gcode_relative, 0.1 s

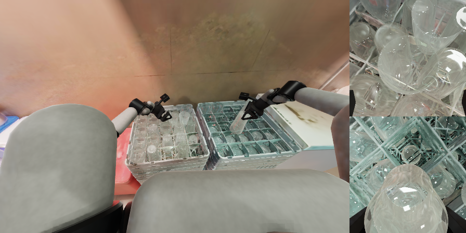R 516 -358 950, 19 29 -94, 82 -57 -1, 59. L 592 106 904, 39 -60 -70, -83 -56 1, 89. Base. Camera 64 61 1410, 70 -1 -71, -2 -100 0

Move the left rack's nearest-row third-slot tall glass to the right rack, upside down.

T1 G91 G1 X-0.2 Y-0.3 Z-1.1 A0.0 B0.2 C-0.1 S17.7
T2 G91 G1 X0.0 Y-0.8 Z-0.8 A0.0 B0.0 C0.0 S90.0
